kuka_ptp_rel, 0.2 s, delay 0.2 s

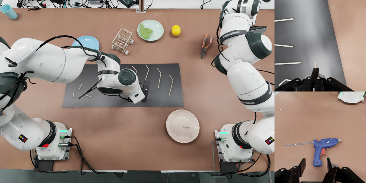R joints -145 -73 112 -77 37 76 133, 527 -658 93, -66 -15 -74, -22 98 0, 54. L joints -36 13 -28 -138 31 152 11, 240 64 87, 17 -5 -98, -97 19 -18, 3. Camera -105 33 1017, 36 0 -93, 1 -100 0

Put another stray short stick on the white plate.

R: GRIP(53.9)
L: PTP_REL {A1 -3.17, A2 2.77, A3 0.19, A4 4.07, A5 2.14, A6 -2.37, A7 -4.29}
L: GRIP(0.2)
